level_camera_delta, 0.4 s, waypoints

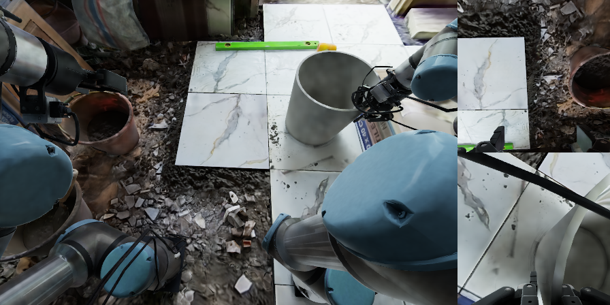R 416 551 391, -18 98 4, -44 -12 89, 19. L -290 339 323, 3 87 49, -100 1 6, 87. Camera 770, -2 90 43, 100 2 0

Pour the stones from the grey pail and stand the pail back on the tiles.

R500497498499500500531
